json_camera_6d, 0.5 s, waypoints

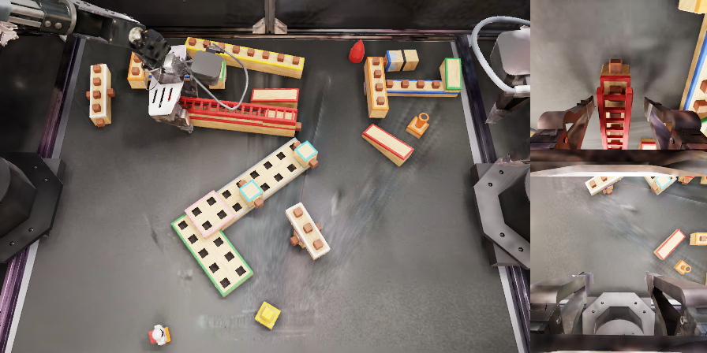R 282 -44 502, -32 39 86, 0 -91 42, 54. L -147 -129 834, 27 42 87, 11 -91 41, 63. Camera 729, 0 -41 -91
{"right": {"position": [0.282, -0.044, 0.502], "rotation": [-0.948, -0.133, -0.288, 0.002, -0.910, 0.415], "gripper": 0.054}, "left": {"position": [-0.147, -0.129, 0.834], "rotation": [-0.958, 0.012, 0.288, 0.111, -0.906, 0.409], "gripper": 0.063}}

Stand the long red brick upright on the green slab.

{"right": {"position": [0.282, -0.045, 0.502], "rotation": [-0.948, -0.133, -0.288, 0.002, -0.911, 0.413], "gripper": 0.054}, "left": {"position": [-0.146, -0.123, 0.835], "rotation": [-0.958, -0.004, 0.286, 0.127, -0.902, 0.412], "gripper": 0.063}}
